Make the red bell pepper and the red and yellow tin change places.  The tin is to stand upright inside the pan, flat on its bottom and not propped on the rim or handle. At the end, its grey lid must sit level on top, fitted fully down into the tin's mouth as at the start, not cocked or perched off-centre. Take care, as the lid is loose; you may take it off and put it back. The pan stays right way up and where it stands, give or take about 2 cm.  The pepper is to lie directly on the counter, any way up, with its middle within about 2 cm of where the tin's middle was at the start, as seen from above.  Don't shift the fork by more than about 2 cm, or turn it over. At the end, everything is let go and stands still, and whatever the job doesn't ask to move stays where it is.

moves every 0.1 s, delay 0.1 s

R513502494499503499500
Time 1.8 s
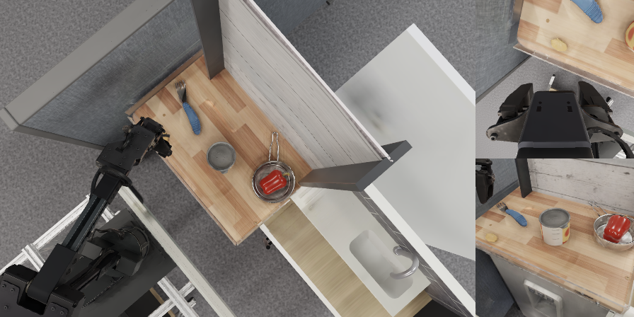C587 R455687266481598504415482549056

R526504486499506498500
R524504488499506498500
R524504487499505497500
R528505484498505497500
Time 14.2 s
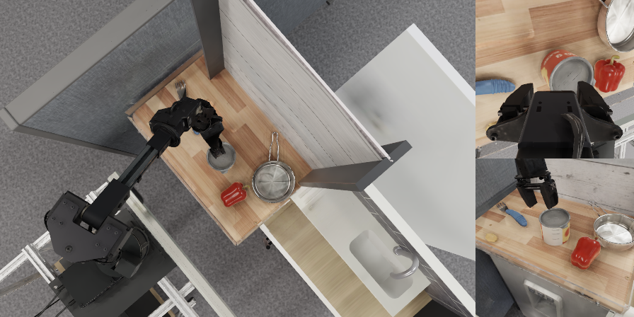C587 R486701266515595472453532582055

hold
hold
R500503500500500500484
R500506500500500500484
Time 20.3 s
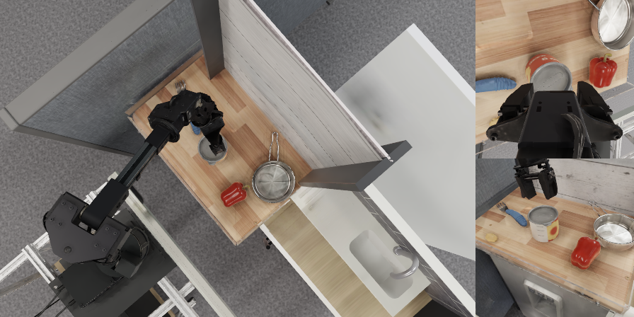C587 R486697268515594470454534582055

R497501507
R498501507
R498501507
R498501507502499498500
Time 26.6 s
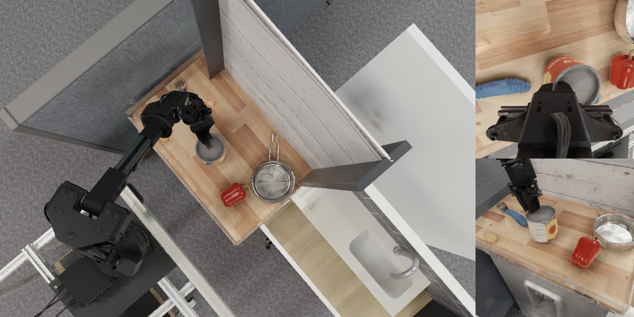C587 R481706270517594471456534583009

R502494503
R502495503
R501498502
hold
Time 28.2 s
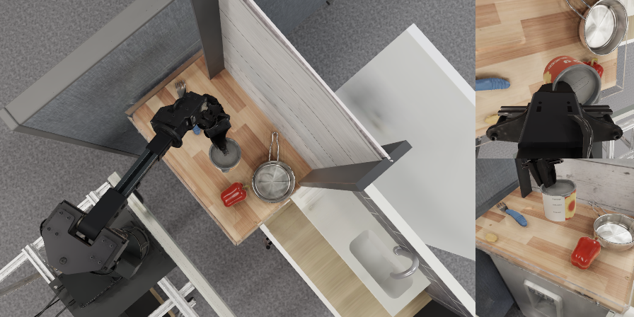C587 R491691265516595472453532582009

R533501480499500500492
R532501482
R532502482
R530503483
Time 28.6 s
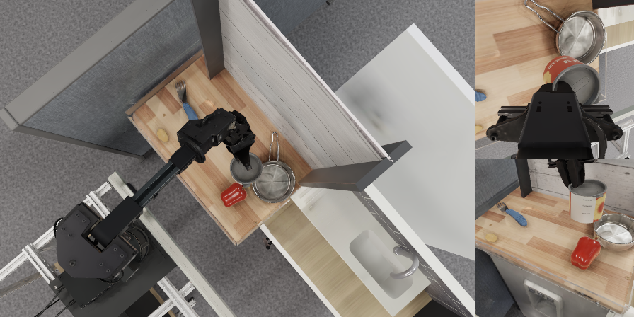C587 R502690258514595472453531582009

R527502484
R521503487498501499492
R516507491
R512511493
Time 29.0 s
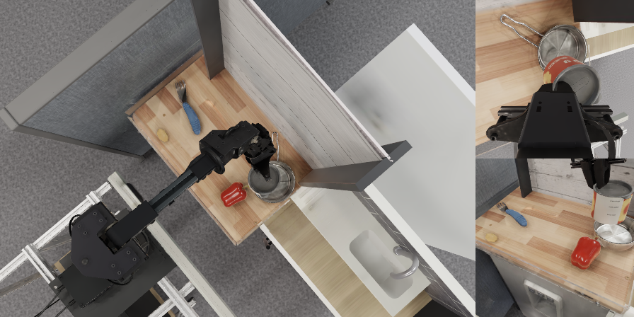C587 R511690253514595472454531583009

R511511494
R510509494
R509509495
R508508495
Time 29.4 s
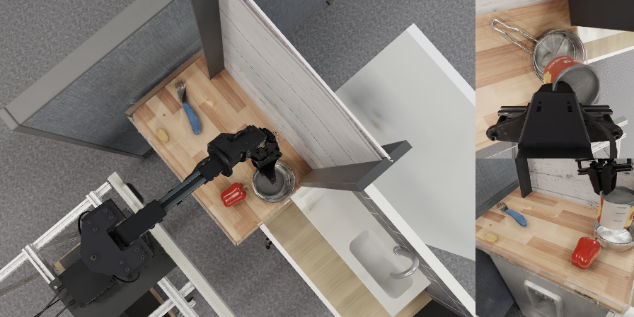C587 R513693252514595471454532583009

R508507496
R509507495
R507507496
R505504496
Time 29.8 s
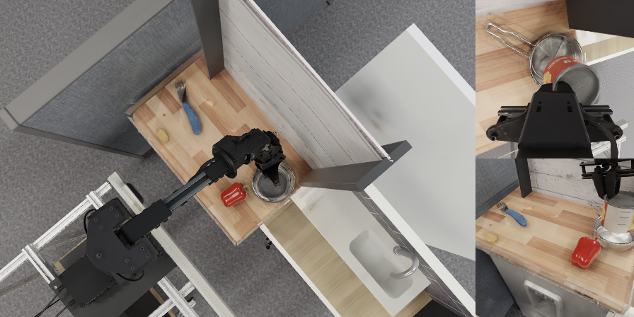C587 R515695251514595471454532583009

R504503497
R504502498
R504502497
R504503498
R502502499
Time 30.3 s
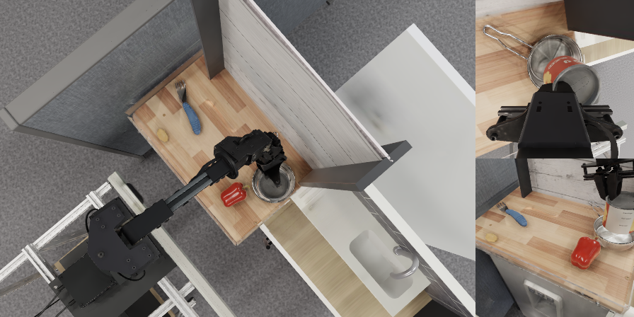C587 R516696250514595471454532583009

hold
hold
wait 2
R500510501
R500516502
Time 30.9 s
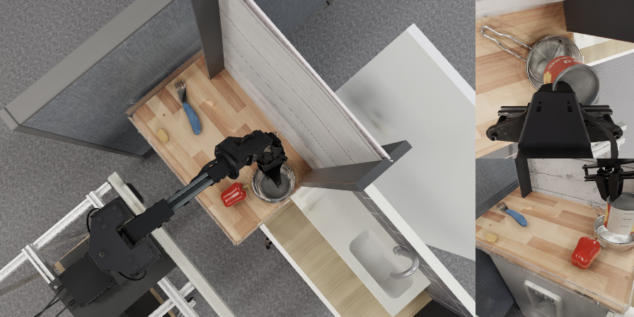C587 R517696250515595471454532582009

R498519501
R497516501
R496514501
R496511501
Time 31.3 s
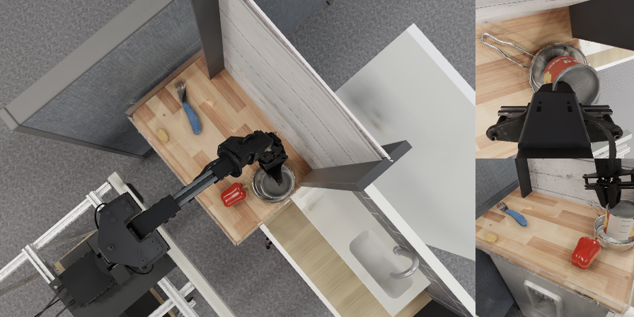C587 R518702251516595472453532582009

R497510501
R497509501
R496510501
R496510501
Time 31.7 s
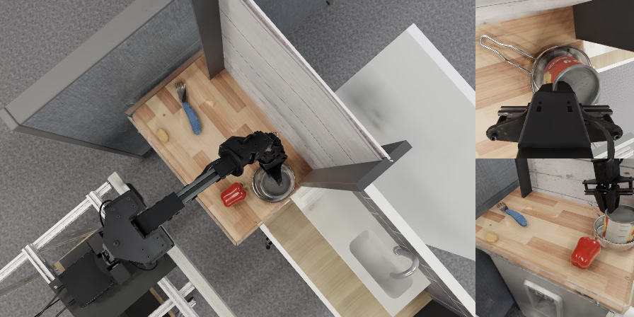C587 R518705251516595472454532583009

R496507501
R497504500
R497502500
R496502501
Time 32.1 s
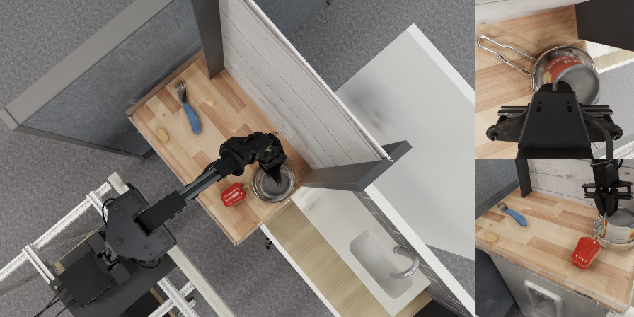C587 R518706251516595472454533583009

R496502501
R496502501
R498501501
R498501501
R498501501
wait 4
R499500500500499501540
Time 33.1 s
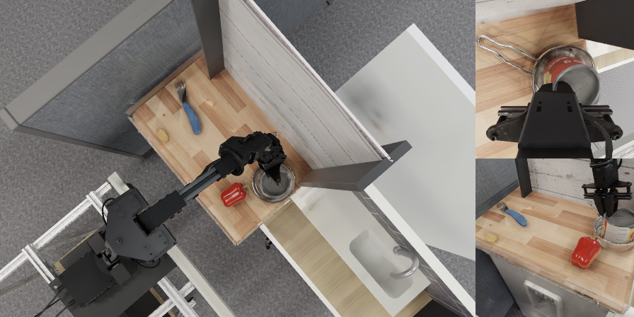C587 R518707251516594471454533583009

R499499500500500501540
R500498500500500500537
R502497499500500500517
R499484500501500501505
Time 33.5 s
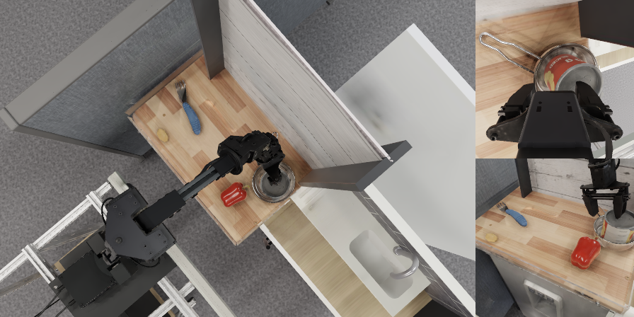C587 R517707251516594471454533582053

R497470501503499501500
R487474492507499503500
R478484483510499504500
R474492477509499505500
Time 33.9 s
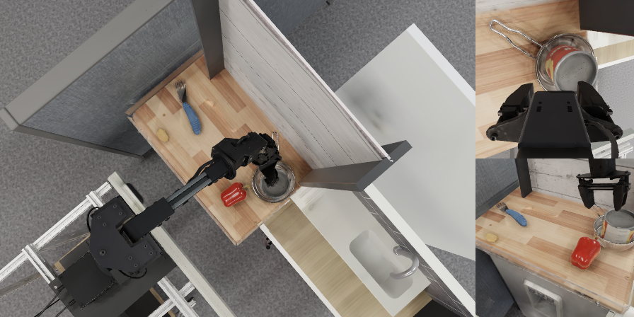C587 R512701250512596476450527582055

R477494475509500504500
R477495477509500504500
R480496479508500504500
R486496484507500502500
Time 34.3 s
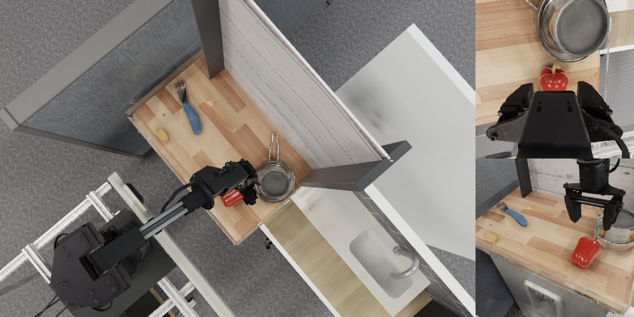C587 R502700243505599485446515583055

R491500488506501501500
R493503490505501501500
R495504491504501501500
R497503492503501501500
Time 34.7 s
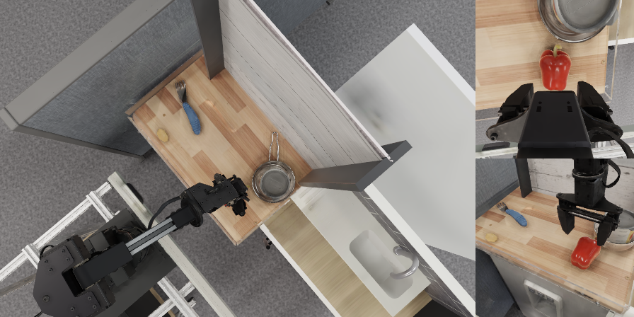C587 R495702238501600493444506583055

R498502494503501501500
R498501495503501500500
R498501494503501500500
R498501495503501500500
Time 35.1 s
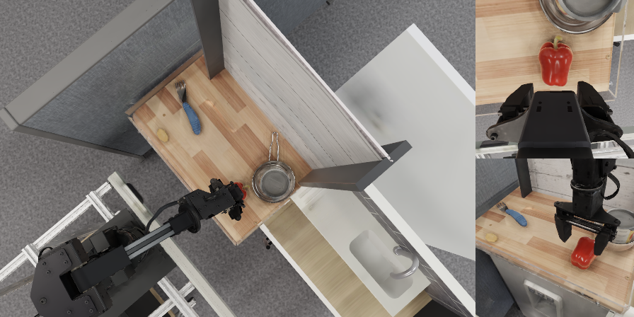C587 R493704236499600496443503582055

R499501495503501500500
R501499497
R503498498
R503497499
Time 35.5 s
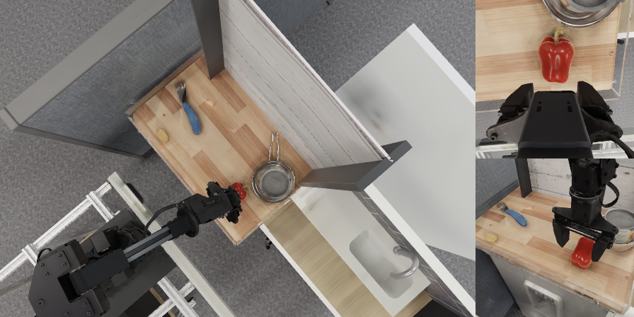C587 R492705235497600497443501582055

R503497499
R503497499
R503497499
R503498499
R502498500
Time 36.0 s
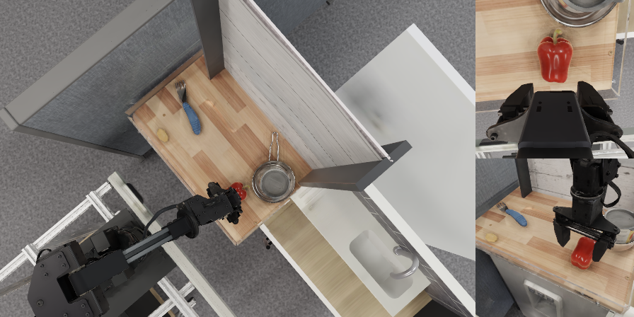C587 R492704235498600498444500583055

hold
hold
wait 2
R506507506
R510513510
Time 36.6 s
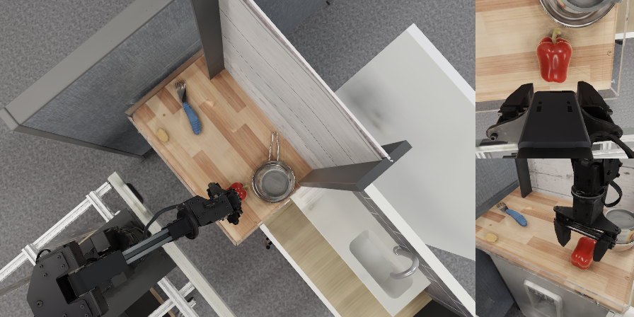C587 R493704235499600499444500583055

R507513509
R504513506
R503512506
R502512505
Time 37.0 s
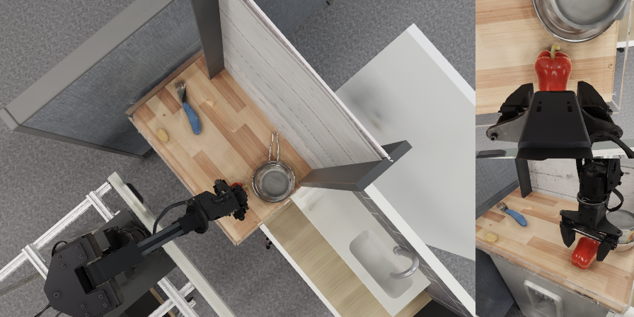C587 R496709236499600499444500583055

R501510504
R501509504
R501509504
R501509504
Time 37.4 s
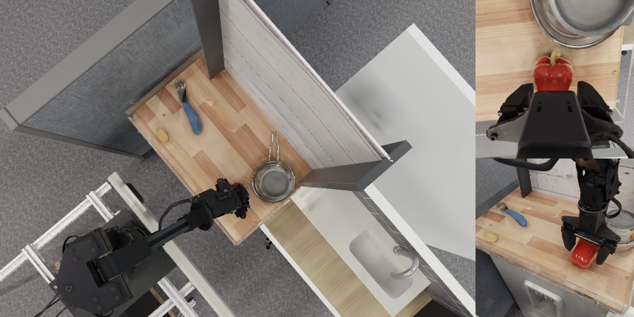C587 R496712237499600499444500583055

R500509504
R500506504
R500503504
R500501503
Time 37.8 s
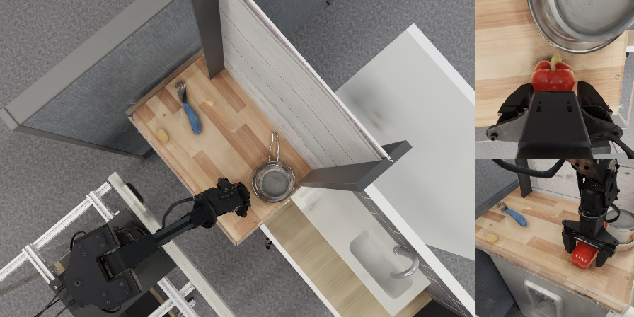C587 R497715237498600499444500583055

R499501503
R500501503
R500501503
R499501502
hold
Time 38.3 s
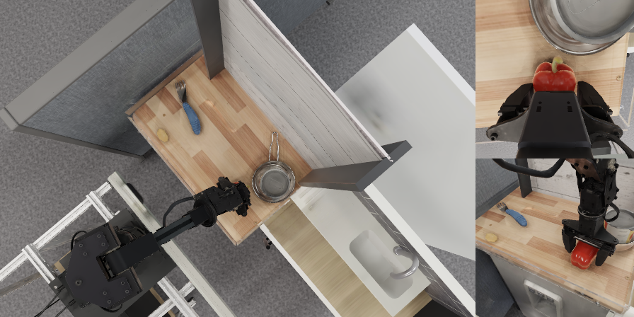C587 R497715238498600499444500583055

hold
hold
hold
R500501500500500500460
R500500500500500500460
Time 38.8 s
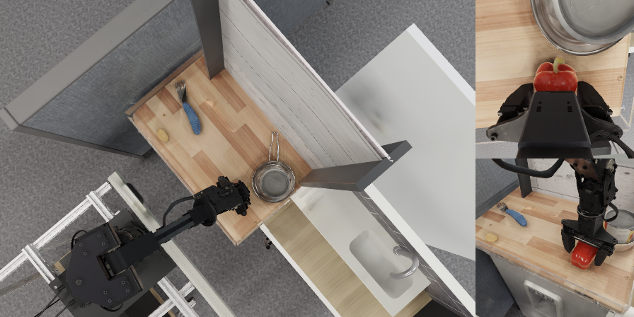C587 R497715238498600499444500583048

R500500500500500500460
R500500499500500500461
R500500500500500500461
R500500500500500500461
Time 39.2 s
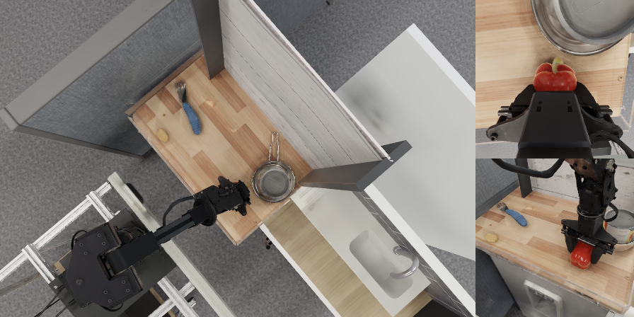C587 R497715238498600499444500583040

R499487502
R498474504
R495478517
R491488530
R488496530
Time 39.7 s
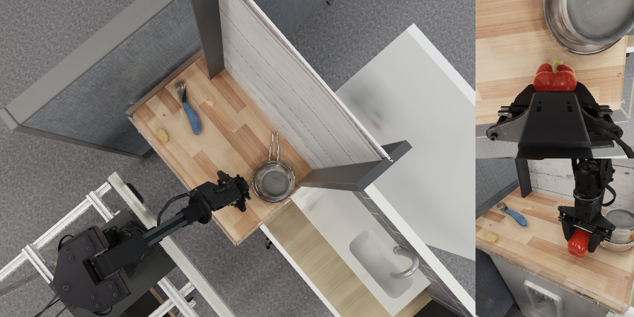C587 R496709243500600500446500584040

R488499528
R490500526
R490501522
R492500518
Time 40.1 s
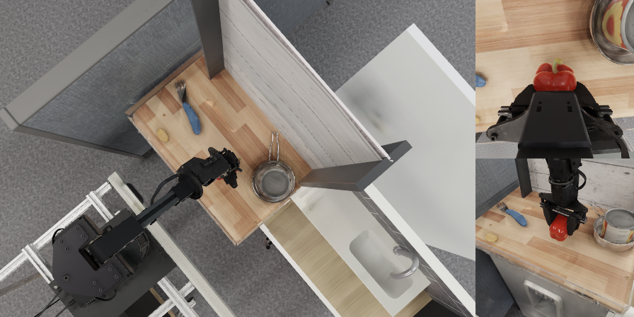C587 R492709254500600500445500584040

R496500509
R498505503
R499508501
R499510501
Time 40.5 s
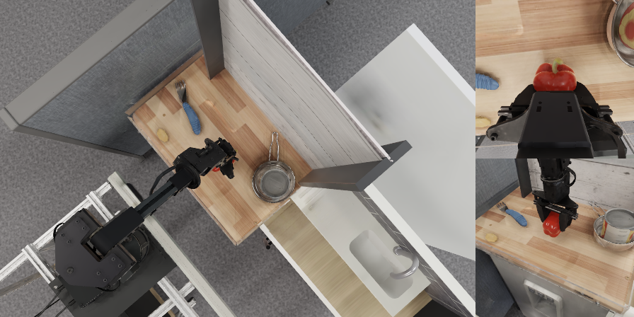C587 R490709258500600500444500583040

R499508500
R499507500
R499508501
R499508501
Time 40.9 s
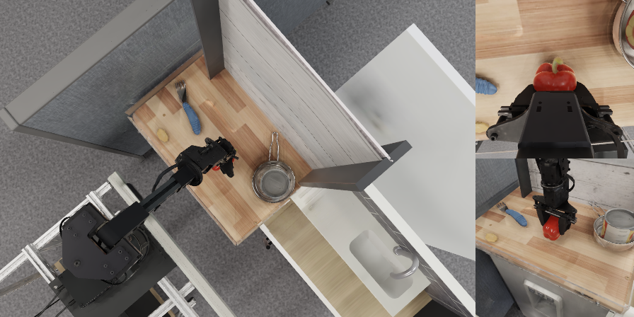C587 R490713259499600499444500583040

R499506500
R499503499
hold
hold
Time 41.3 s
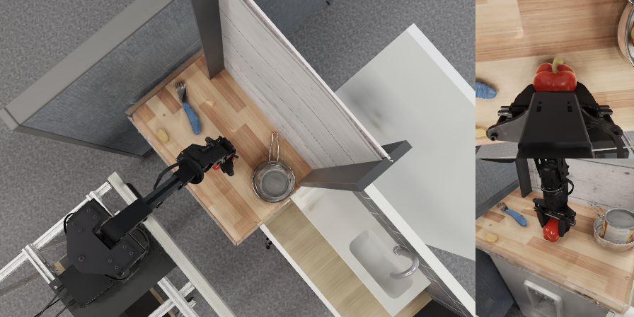C587 R490714259500600499444500583040

hold
R499500499499500500517
R499500499499500500517
R499487499500499500514
R500473499
R498460497
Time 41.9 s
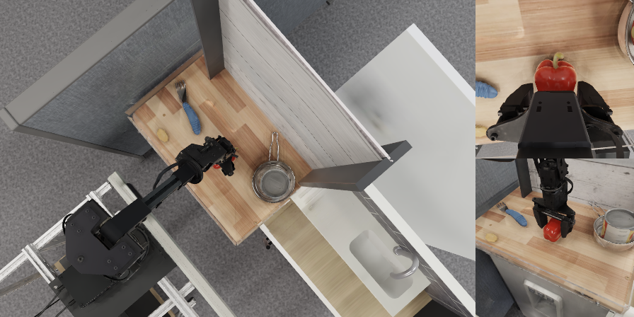C587 R489713259499600499445500583055

R496452496
R494465494
R493481492
R492491490
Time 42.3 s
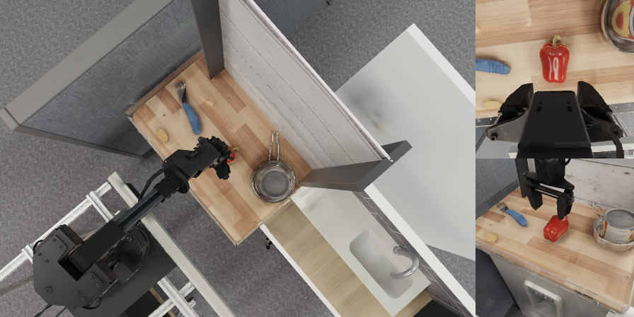C587 R487699258500600500445499584055

R491494490
R492494492
R493495493
R494495493
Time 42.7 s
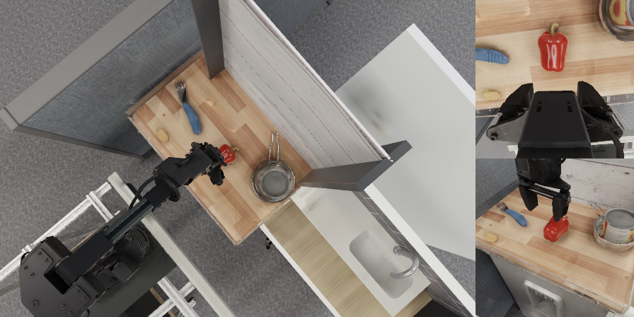C587 R484697255500600501445499583055

R494495493
R495495494
R496496494
R497498496
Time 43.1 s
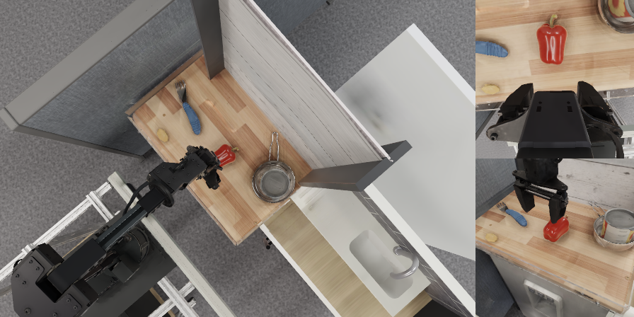C587 R482696253500600501445499583055

R499498497
R499498498
R499498498
R499498498
R499498498
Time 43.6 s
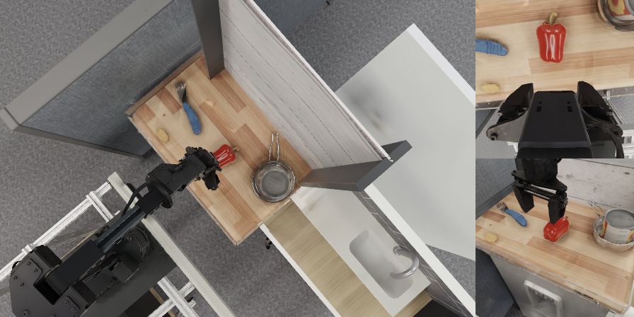C587 R482696252500600501445499583055

hold
hold
hold
hold
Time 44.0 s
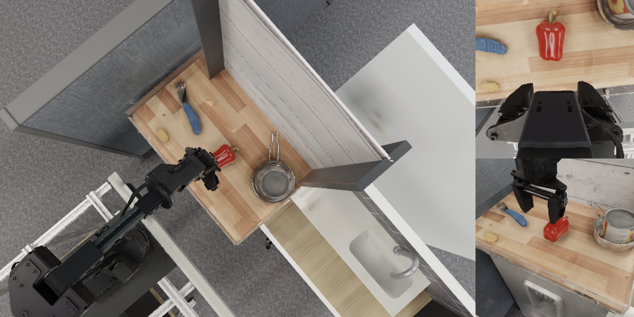C587 R482695252500600500445500583055

hold
hold
hold
hold
